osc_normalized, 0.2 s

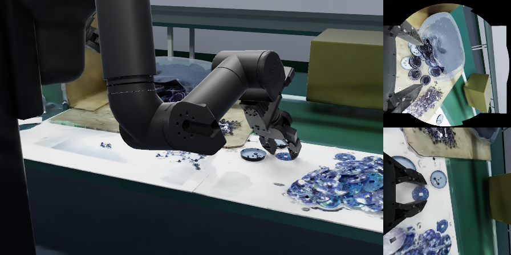R 466 -269 14, 63 11 -77, 18 -98 0, 49. L 366 227 184, 79 -11 -61, -15 -99 -1, 108. Camera -486 -850 485, 68 65 -35, 69 -72 0

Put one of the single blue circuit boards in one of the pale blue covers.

[0.001, 0.001, 0.008, 0.004, 0.000, -0.003, 0.28, 0.000, 0.000, 0.000, 0.000, 0.000, 0.000, -1.00]
